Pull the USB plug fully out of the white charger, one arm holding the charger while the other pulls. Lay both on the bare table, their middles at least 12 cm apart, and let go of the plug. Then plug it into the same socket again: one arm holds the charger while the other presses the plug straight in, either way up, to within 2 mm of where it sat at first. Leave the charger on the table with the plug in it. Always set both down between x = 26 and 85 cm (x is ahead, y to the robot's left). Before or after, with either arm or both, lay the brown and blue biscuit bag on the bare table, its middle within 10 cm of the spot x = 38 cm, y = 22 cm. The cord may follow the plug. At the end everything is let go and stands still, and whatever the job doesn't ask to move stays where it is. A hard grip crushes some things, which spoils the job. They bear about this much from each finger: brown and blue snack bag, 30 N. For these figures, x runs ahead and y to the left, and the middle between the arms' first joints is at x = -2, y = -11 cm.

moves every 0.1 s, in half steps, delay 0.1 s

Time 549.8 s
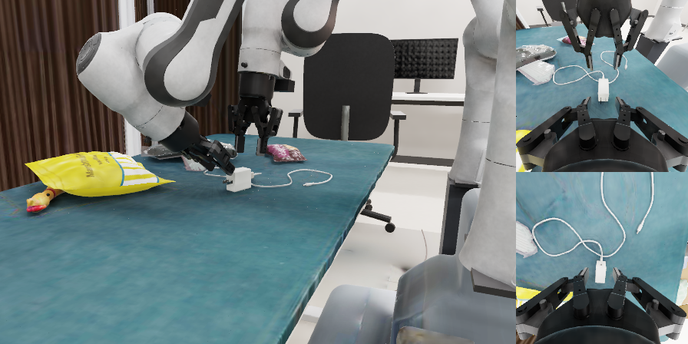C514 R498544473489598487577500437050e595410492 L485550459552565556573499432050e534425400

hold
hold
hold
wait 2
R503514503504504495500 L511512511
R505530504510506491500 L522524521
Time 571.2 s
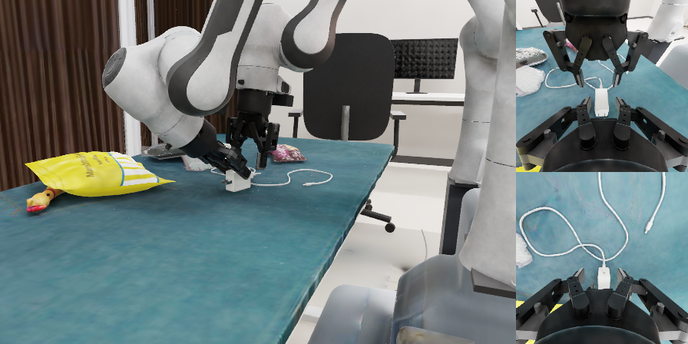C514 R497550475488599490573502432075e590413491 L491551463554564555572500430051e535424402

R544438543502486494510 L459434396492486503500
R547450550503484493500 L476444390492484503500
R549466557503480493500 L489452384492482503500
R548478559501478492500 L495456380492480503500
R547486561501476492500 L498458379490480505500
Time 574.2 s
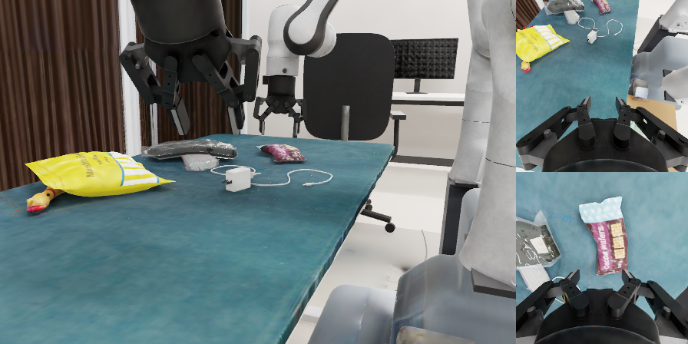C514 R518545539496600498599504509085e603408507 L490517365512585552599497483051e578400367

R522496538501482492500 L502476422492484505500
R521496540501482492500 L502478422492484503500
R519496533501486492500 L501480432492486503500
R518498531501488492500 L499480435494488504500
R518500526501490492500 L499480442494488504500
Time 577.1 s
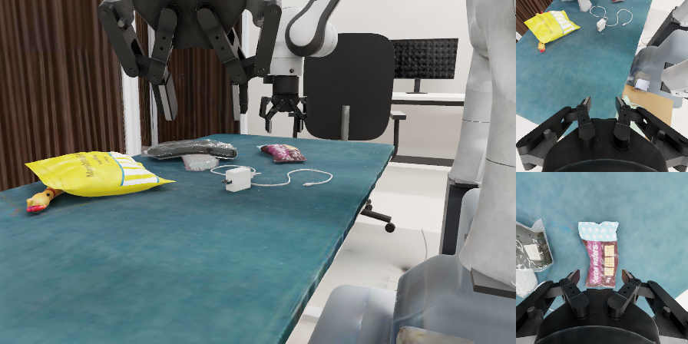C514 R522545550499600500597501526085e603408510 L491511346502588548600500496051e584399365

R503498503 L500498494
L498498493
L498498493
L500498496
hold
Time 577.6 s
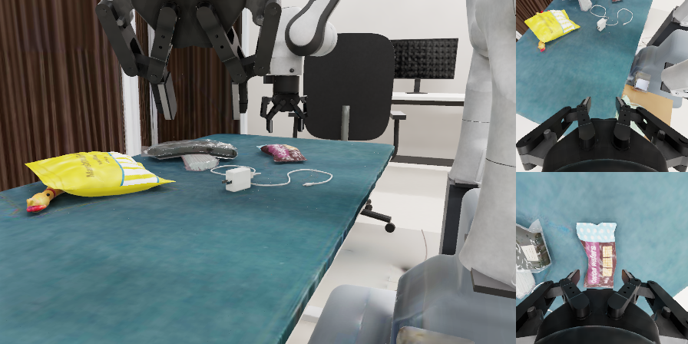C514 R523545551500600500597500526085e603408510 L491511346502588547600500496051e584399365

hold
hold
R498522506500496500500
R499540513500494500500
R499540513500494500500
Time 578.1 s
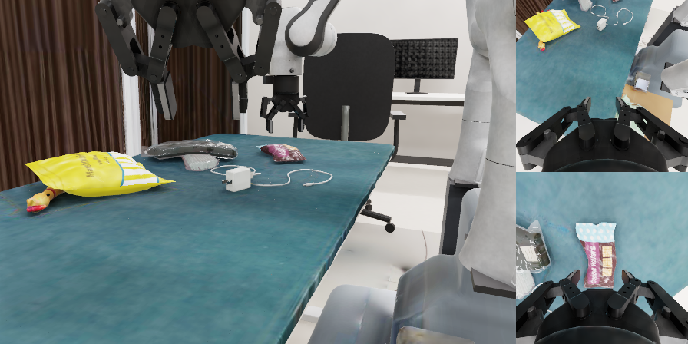C514 R523546551501600500597499526085e603409510 L491511346502588547600499496051e584399365

R496546516499494502500
R494546517500494504500
R492536516500494506500
R492534514502494507500
R491530512502494505500
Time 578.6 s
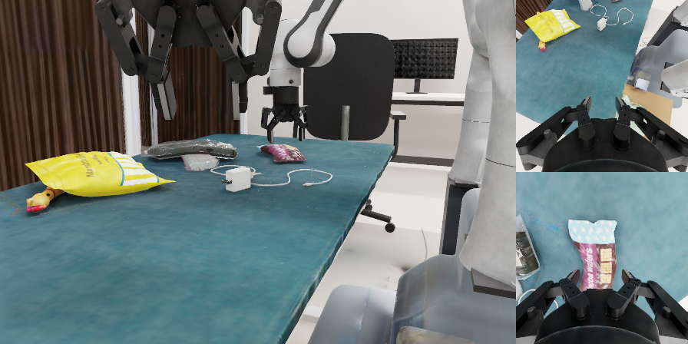C514 R524553552502600499596498527085e598412513 L491511345502588547600500497051e584399365

R492526510502494505500
R493518508502494505500
R493518508502496507500
R493518508502496507500
R493520508502496507500
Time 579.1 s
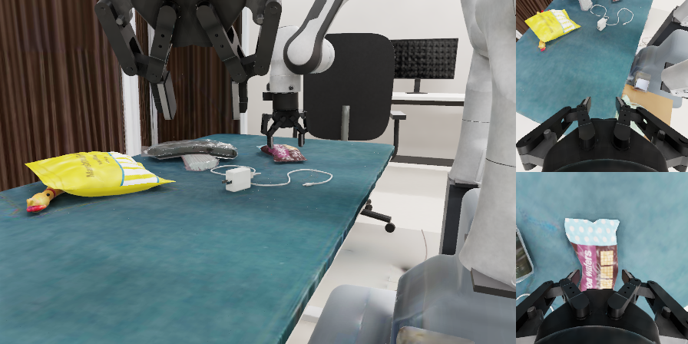C514 R524558552502600499596498527085e596414515 L491511345502588547600500497051e584399365

R493522508502496505500
R493516508502496505500
R493512508502496505500
R493506508502496505500
R493502506502496507500
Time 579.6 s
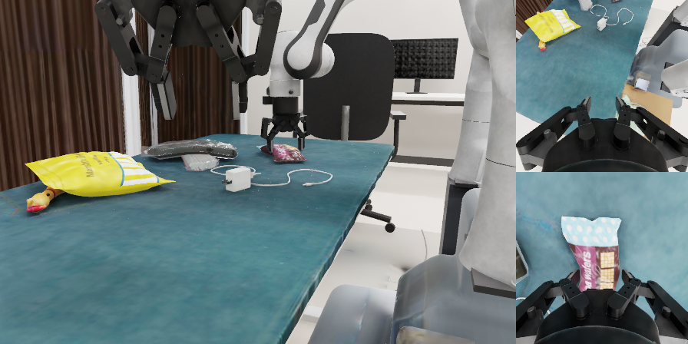C514 R524560552503600499596498528085e595415516 L491511345502588547600500497051e584399365

R493500506502496507500
R493500506502496507500
R493502506502496505500
R495502507502496505500
R495502507502496505500
R495502507502496505500
R493502506502496505500
R494502504502496505500
R496502505502498505500
R497502503
R497500503
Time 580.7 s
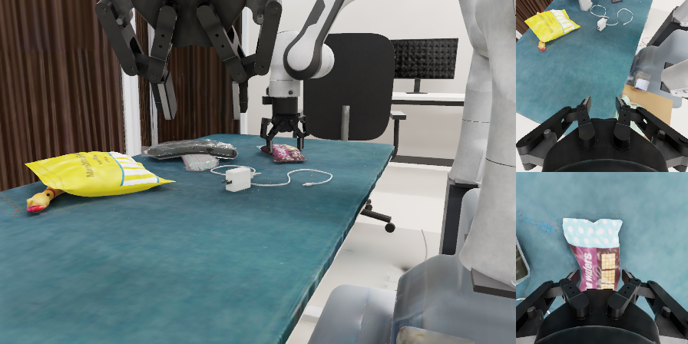C514 R523560553502600499596498528085e594415516 L491511345502588547600499497051e584399365

hold
hold
R499500502500498504488
R499500502500498504488
R500500500501498503491
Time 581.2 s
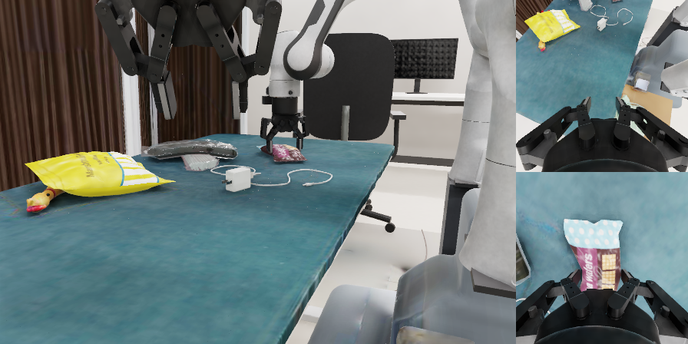C514 R523560553501600500596499528078e594415516 L491511345502588547600499497051e584399365

hold
hold
hold
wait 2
R503476499
R503450499
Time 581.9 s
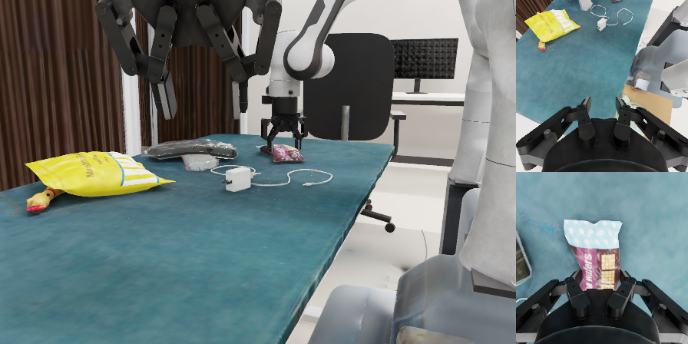C514 R523560554501600500596499528073e595415516 L491511345502588547600499497051e584399365

R503422499
R505398498
R511384494
R513380490
R516410487
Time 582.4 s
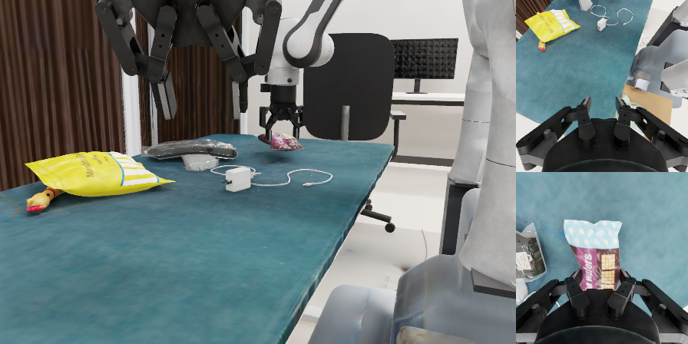C514 R521550555499600502596500529073e599411513 L491511345502588547600499497051e584399365

R515440484494500498500
R516468481493502497500
R516484481493502497500
R515488482493502497500
R513486484494502498500
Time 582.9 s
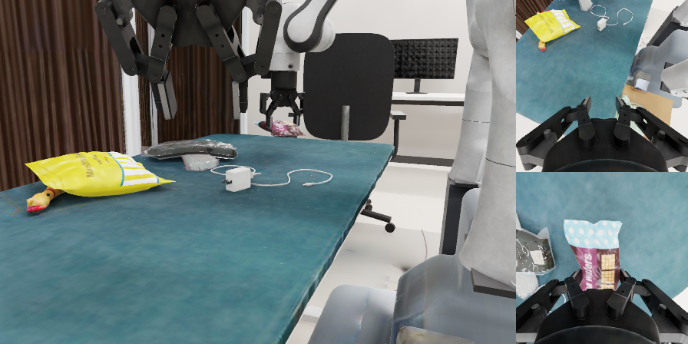C514 R522542555499600502595500530073e604408510 L491511345502588547600499497051e584399365

R510484485494502498500
R510484485494502498500
R510484485494502498500
R510484485494502498500
R510484485494502498500
R508484486
R506486490
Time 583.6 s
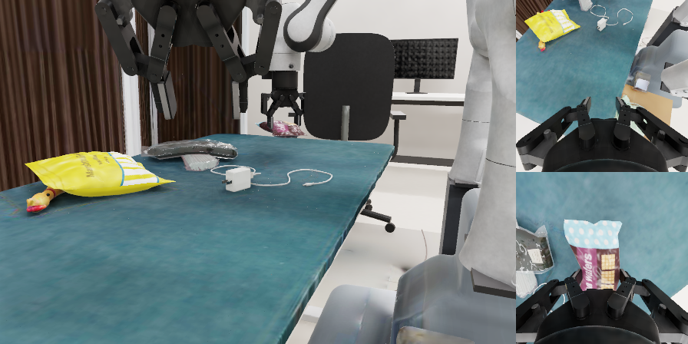C514 R522542554500600501596500529073e604408510 L491511345502588547600499497051e584399365

R504490495
R505494498
R504498500
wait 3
R497494473
R491492445
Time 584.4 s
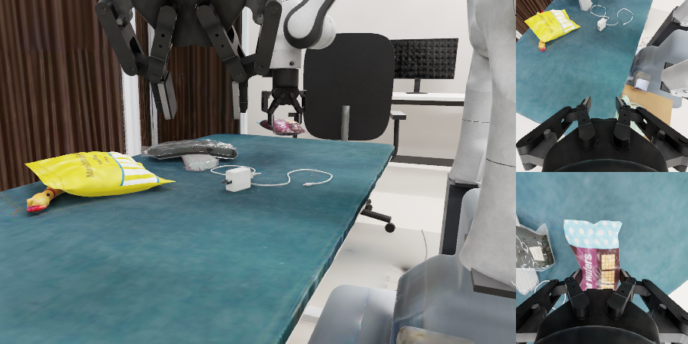C514 R523541553500600500596500529073e605407509 L491511345502588547600499497051e584399365

R486488420
R483486405
R483484399
R485484400
R486486402
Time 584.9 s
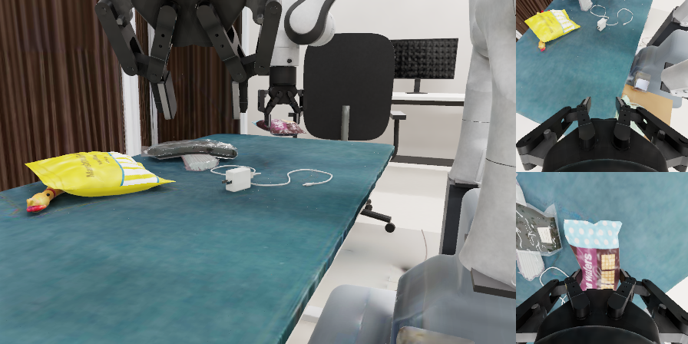C514 R519539537500600499595500531073e607405504 L491511345502588547600499497051e584399365

R487488405
R487490407
R487492407
R485494406
R485494406
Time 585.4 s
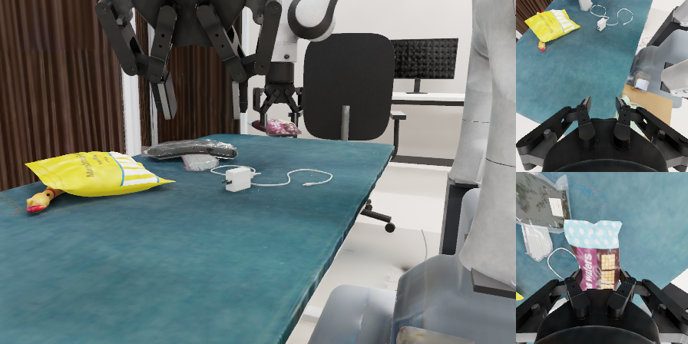C514 R516537519500600499595500531073e608404499 L491511345502588547600499497051e584399365

R485496406
R484496408
R482496407
R482498407
R480498407
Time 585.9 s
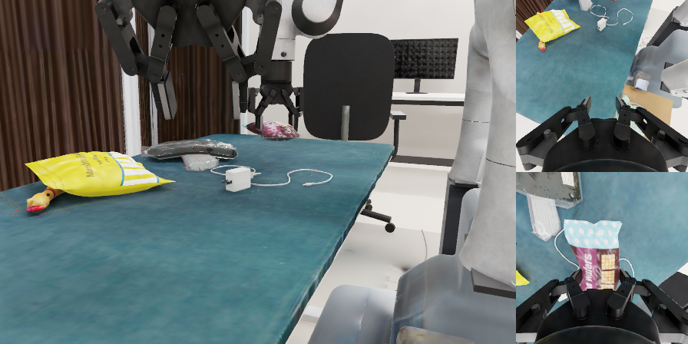C514 R514537501500600499595500531073e608404496 L491511345502588547600499497051e584399365

R480498408
R475498409
R473498410
R468500410
R466504410
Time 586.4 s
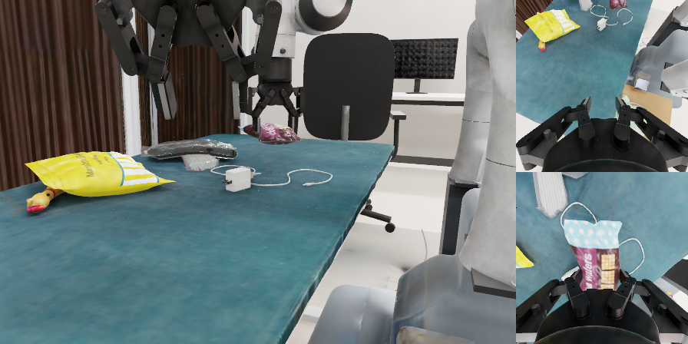C514 R512535483500600498595501530073e607404492 L491511345502588547600499497051e584399365

R464508411
R463512408
R461512408
R461514408
R461514408
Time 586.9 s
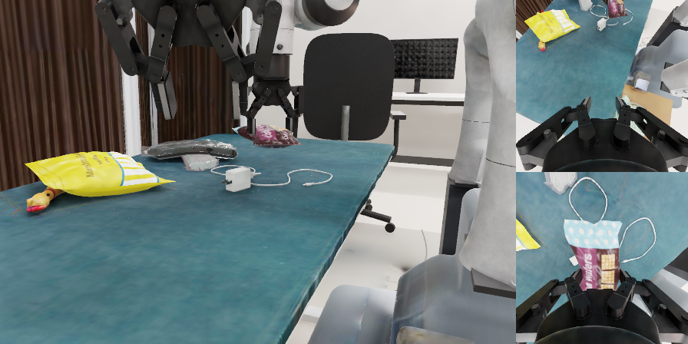C514 R510535468500600499595501530073e605405489 L491511345502588547600499497051e584399365

R459514407
R460514405
R460514405
R458514402
R458514402
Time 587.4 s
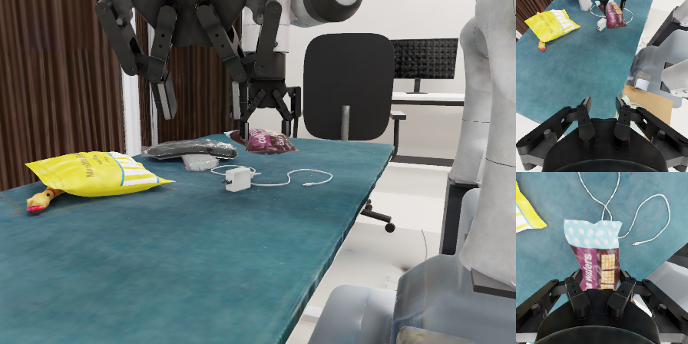C514 R506535449500600498595501530073e599408486 L491511345502588547600499497051e584399365

R458514402
R458514402
R458516402
R457516402
R457518402
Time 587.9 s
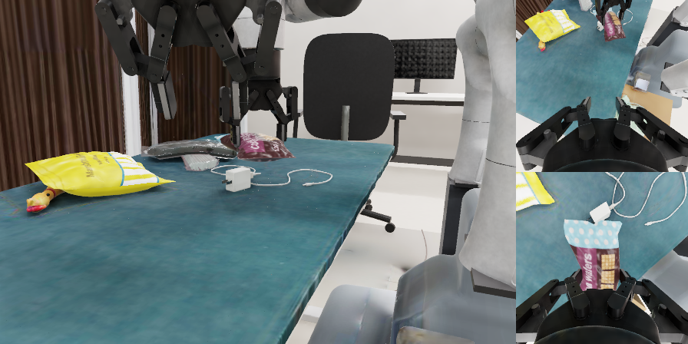C514 R503534433500600498595500530073e594411482 L491511345502588547600499497051e584399365

R457518402
R457524400
R457528400
R458542402
R457552406
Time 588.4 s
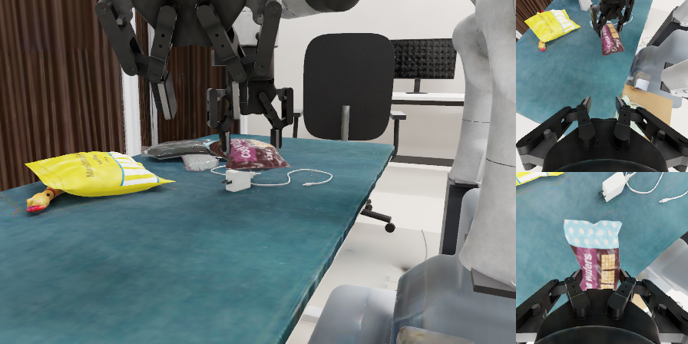C514 R500535416500600498595500531073e587417476 L491511345502588547600499497051e584399365

R459570418
R459584428504504501500
R462572453506504502500
R464576467506504502500
R465574474505504504500
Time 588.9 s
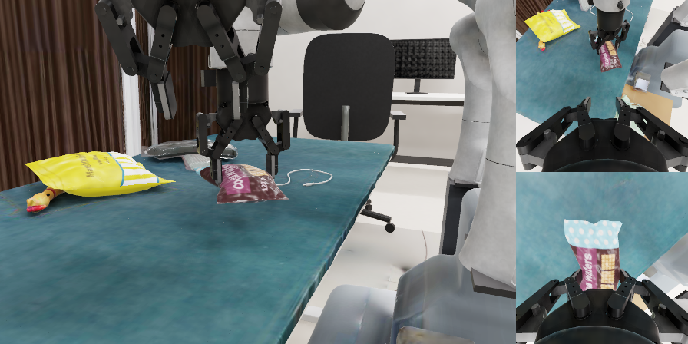C514 R498543402502600498595499531073e580425470 L491511345502588547600499497051e584399365

R468572477504504506500
R471560480504504506500
R470556482502504507500
R472550485502504507500
R471548487502504507500
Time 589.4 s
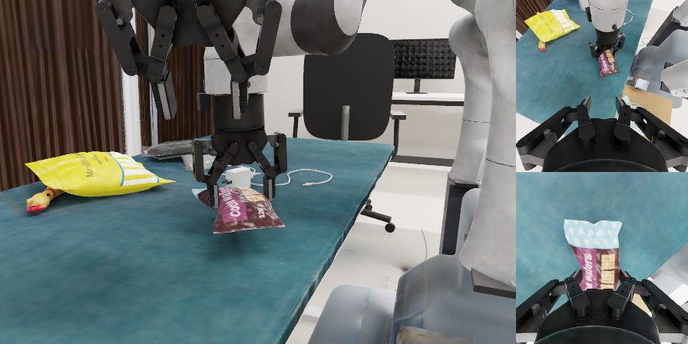C514 R497551400503600499595497530073e576431467 L491511345502588547600499497051e584399365

R473546487503502508500
R473544485503502508500
R475544486503502510500
R475544486501504509500
R476542489502504507500
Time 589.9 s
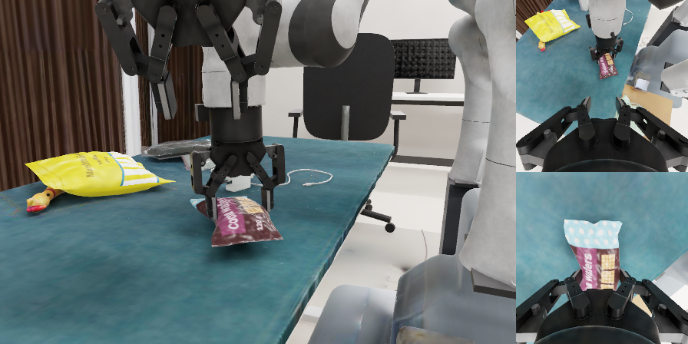C514 R497555400503600499595497530073e574433466 L491511345502588547600499497051e584399365

R476536491502504507500
R476530491503502508500
R476526491503502510500
R476524489503502510500
R478522489503502508500
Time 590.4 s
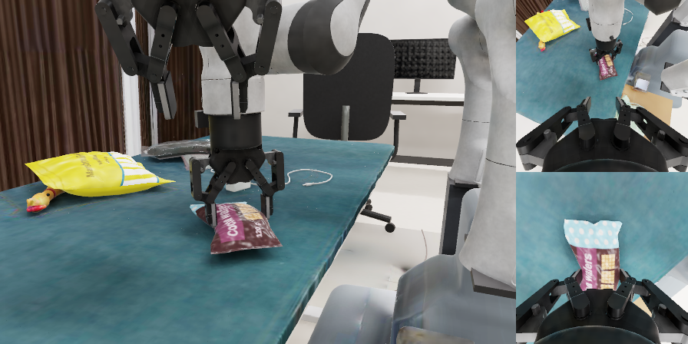C514 R497558399503600499595497530073e573435466 L491511345502588547600499497051e584399365

R478522491502502507500
R479524492502504507500
R479524494502504507500
R479524494502504507500
R479524492502502507500
R479524492502502507500
R479524492502502507500
R479524492502502507500
R479524492502502507500
R483522494502502505500
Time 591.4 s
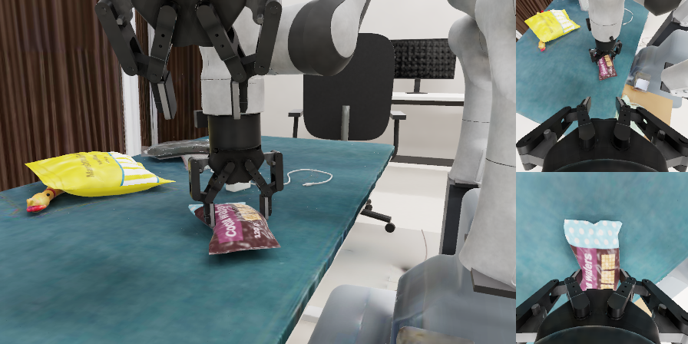C514 R496558399502600499595498530073e573435466 L491511345502588547600499497051e584399365

R488516493
R491508495
R494502498
R496502499
hold
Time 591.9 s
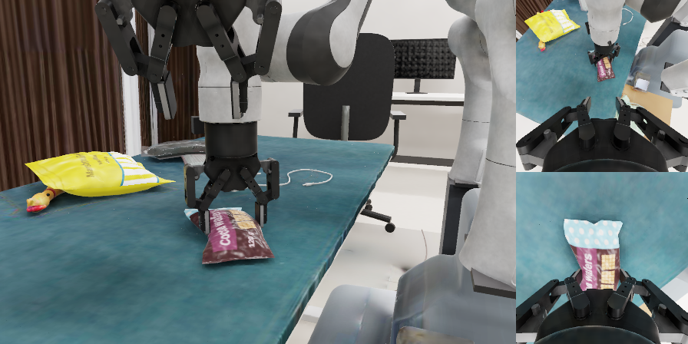C514 R494560398501600499596499529073e572437465 L491511345502588547600499497051e584399365

hold
R497502501501502503512
R499502502501502503512
R499502502502500501509
hold
